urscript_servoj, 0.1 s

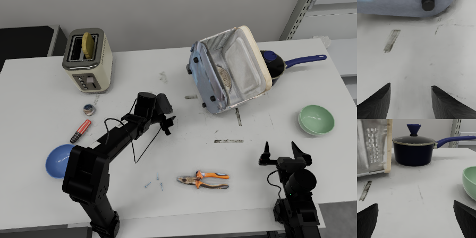R joints -1 3 1 -10 4 -3, 236 -330 78, 98 -13 -17, -12 -99 5, 88. L joints -23 102 65 -4 20 45, 416 65 62, 48 -60 -64, -88 -36 -32, 44. Camera -41 53 857, 47 -2 -88, -7 -100 -2
servoj([-0.0196, 0.0514, 0.0228, -0.1693, 0.0731, -0.0446]) # right
rq_move(0) # right
servoj([-0.4100, 1.7756, 1.1322, -0.0613, 0.3540, 0.7902]) # left
rq_move(128) # left

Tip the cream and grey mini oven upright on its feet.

servoj([-0.4618, 1.8068, 1.1363, 0.0359, 0.3123, 0.7665]) # left
rq_move(130) # left
